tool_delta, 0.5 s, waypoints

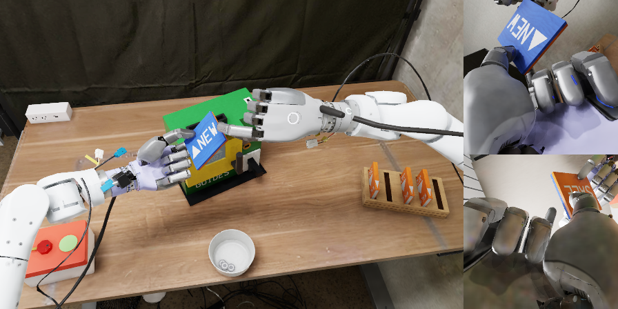R -6 467 447, -77 40 49, 58 76 29, 27, tips -63 -142 230, -59 -177 230, -30 -142 132, -9 -145 129, 10 -152 121. L -72 512 477, 77 -64 -1, 61 73 30, 5, tips -50 165 210, -50 179 212, -24 157 120, -4 160 116, 15 165 107. Camera 876, 0 77 64, 100 0 0

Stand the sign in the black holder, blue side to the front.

R495500485500499500502i500501500r500500500 L500501499500500500495t500500500i500500500r500500500l500500500
